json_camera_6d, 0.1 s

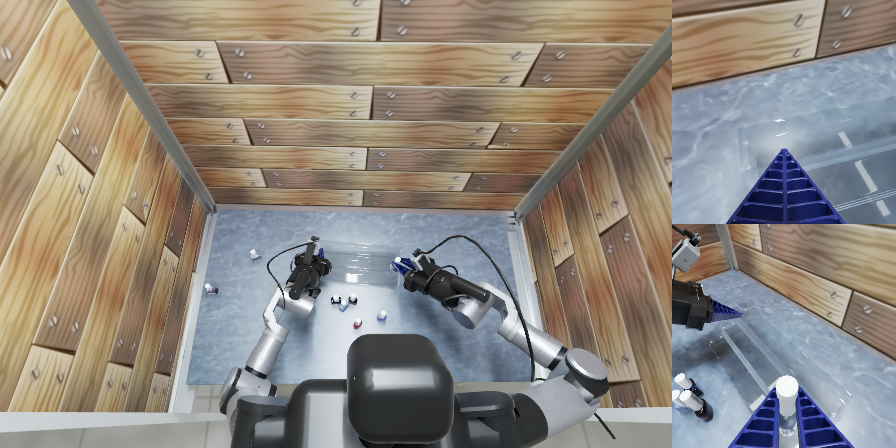R 192 118 1188, -66 -36 65, 68 -65 33, 15. L -52 91 1318, 27 -50 82, 95 27 -16, 0. Camera 1302, -2 -45 -89
{"right": {"position": [0.192, 0.118, 1.188], "rotation": [-0.306, -0.664, -0.682, 0.682, -0.652, 0.330], "gripper": 0.015}, "left": {"position": [-0.052, 0.091, 1.318], "rotation": [0.141, -0.823, -0.550, 0.951, 0.267, -0.155], "gripper": 0.000}}

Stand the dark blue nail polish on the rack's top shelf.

{"right": {"position": [0.194, 0.082, 1.195], "rotation": [-0.331, -0.647, -0.687, 0.656, -0.681, 0.325], "gripper": 0.000}, "left": {"position": [-0.053, 0.095, 1.320], "rotation": [0.143, -0.830, -0.540, 0.952, 0.265, -0.155], "gripper": 0.000}}
